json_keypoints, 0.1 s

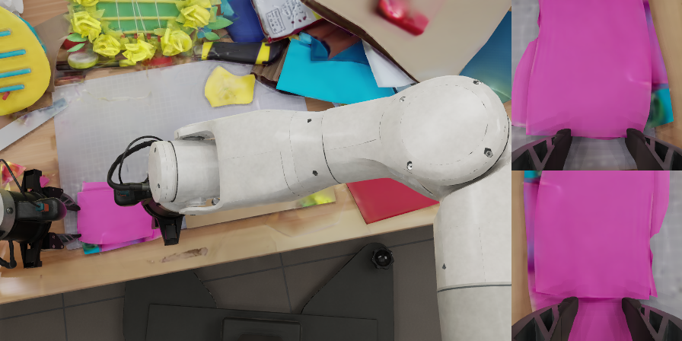R 286 164 13, -4 36 -93, 99 13 0, 35. L 263 309 13, 3 -38 -93, -100 -8 0, 40. Camera 142 -3 893, 23 1 -97, 0 -100 -1
{"right": {"points": [291.2, 120.7, 124.7, 258.7, 160.9, 13.0, 313.3, 167.9, 13.2]}, "left": {"points": [259.3, 354.2, 124.0, 233.1, 306.7, 12.9, 292.7, 311.7, 12.8]}}

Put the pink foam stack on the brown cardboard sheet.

{"right": {"points": [289.2, 125.2, 126.3, 256.4, 166.0, 14.9, 310.8, 173.0, 14.9]}, "left": {"points": [260.5, 351.6, 125.0, 234.7, 304.0, 13.9, 293.8, 309.0, 13.9]}}
